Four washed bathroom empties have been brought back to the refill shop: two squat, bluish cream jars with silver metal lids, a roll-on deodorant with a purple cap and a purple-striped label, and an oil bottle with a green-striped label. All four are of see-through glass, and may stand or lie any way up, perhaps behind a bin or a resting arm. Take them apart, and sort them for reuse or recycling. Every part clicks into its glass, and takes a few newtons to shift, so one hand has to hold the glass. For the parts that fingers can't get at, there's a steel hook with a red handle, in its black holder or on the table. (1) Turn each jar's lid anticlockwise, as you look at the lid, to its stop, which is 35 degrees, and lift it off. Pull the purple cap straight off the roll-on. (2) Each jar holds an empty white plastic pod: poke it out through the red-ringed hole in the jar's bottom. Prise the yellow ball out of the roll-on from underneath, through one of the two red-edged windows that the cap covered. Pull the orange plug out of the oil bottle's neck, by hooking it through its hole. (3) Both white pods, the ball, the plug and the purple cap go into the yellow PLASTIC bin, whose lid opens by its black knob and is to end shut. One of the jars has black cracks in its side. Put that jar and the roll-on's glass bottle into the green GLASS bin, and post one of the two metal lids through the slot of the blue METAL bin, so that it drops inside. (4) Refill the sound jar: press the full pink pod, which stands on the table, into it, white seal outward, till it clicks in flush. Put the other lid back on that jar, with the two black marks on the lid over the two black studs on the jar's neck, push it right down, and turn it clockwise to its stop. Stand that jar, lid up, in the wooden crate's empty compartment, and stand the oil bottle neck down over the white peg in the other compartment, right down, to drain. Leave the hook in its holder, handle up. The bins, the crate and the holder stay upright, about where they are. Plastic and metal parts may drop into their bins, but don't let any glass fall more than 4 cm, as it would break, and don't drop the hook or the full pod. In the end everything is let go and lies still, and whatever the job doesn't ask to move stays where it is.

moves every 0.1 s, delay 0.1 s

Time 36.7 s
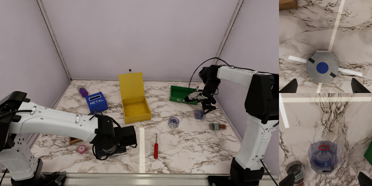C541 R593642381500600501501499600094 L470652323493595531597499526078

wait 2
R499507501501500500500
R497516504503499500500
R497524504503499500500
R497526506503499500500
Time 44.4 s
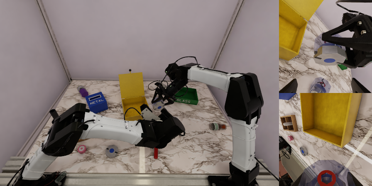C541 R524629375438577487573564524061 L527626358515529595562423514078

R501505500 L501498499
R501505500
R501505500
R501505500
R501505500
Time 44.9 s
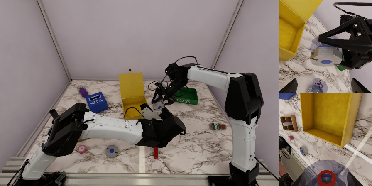C541 R524630375438577486574564523061 L527626359515529595562423514078

R501504500
R501502500
hold
hold
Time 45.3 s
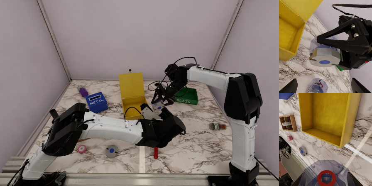C541 R524631375438577486574563523061 L527626359515529595562423514078

L502502508500501500500
L504503516501501499500
L505503517
L505506520
L506506518
L508504515500502498500
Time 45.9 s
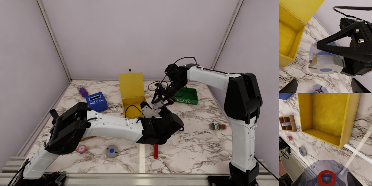C541 R524631375438578486574563523061 L527627364513528595563423514078

L508501511500503497500
L507500509500502497500
L506501509499502497500
L506503510499502498500
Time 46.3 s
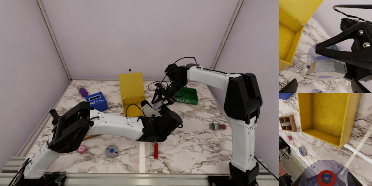C541 R524631375438578486574563523061 L527627366513527595562423513078

L505504512
L504504512
L505503509
L505501506499502497500
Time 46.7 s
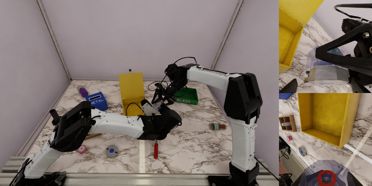C541 R524631375438578486574563523061 L527628369512527595563423514078

L506501503499502497500
L506500502499502497500
L506500502499502497500
L505501502499502498500
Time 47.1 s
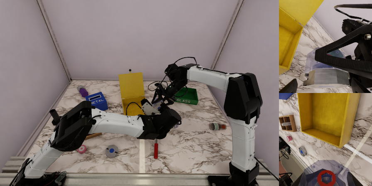C541 R524631375438578486574563523061 L527628370513527595562423514078

L504501502
L503501502500501498460
L502500501500500499460
L501499501500500499460
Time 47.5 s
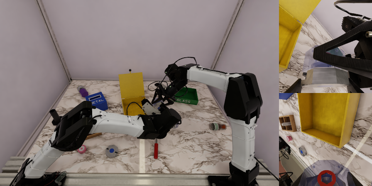C541 R524631375439578486574563523061 L529629370515528595561422513058

L500500500500500500460
L499499500500500500460
L499499500500500500460
hold
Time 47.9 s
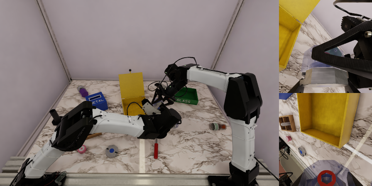C541 R524631375439578486574563524061 L529629370515528595561422513058

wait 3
L499499500502500494490
L500499500504501487490
L500499500506501481490
R499499498 L499498499506501477490
R498498498 L498497499506502477490
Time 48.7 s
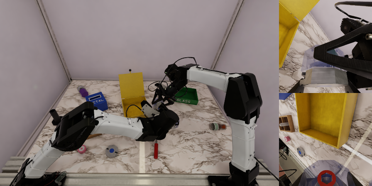C541 R525632375440579487575561524061 L529630370519519596547412509058

R498497498 L498495499506502476490
R498497498 L498495499507502475490
R498497498 L499495499507502475490
R498497498 L499495499507502475490
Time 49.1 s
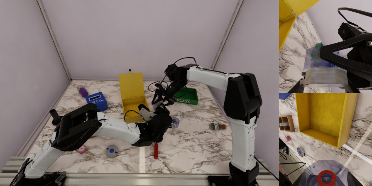C541 R525631375439578486574563524061 L529629370523511597531405503058

R499498499 L500496500507502475490
L500497500505502481490
L499497500503501487490
L499497500502501492490
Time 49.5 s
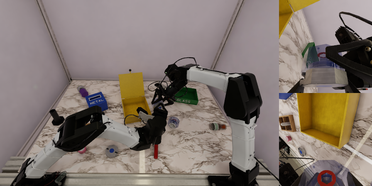C541 R524631375439578486574563524061 L529629370524502597515401498058

L499498500501501494490
L500498500501501494490
L499498500501501495490
L500498500501501496490
